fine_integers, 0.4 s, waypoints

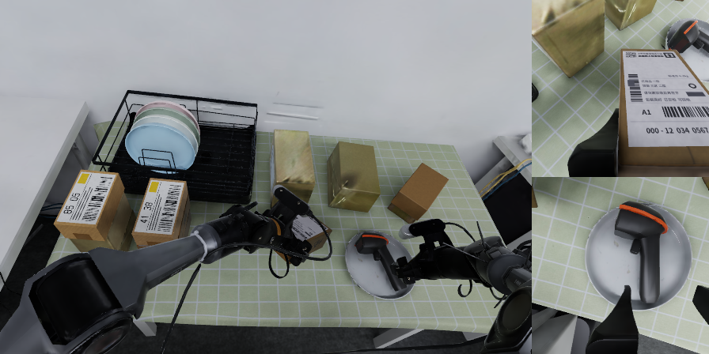R 232 -425 106, 33 7 -94, 17 -98 -1, 70. L 308 -158 124, 26 -53 -81, -80 -59 13, 79. Camera 0 4 765, 60 -16 -79, -12 -99 11
23230,-42487,10613,-30463,-2630,-5328,6982,30844,-15808,12369,24054,-11478,6876,7939

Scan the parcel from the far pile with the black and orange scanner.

23111,-42623,10203,-30498,-2710,-5187,6958,30956,-14769,11320,23509,-14217,8135,3905
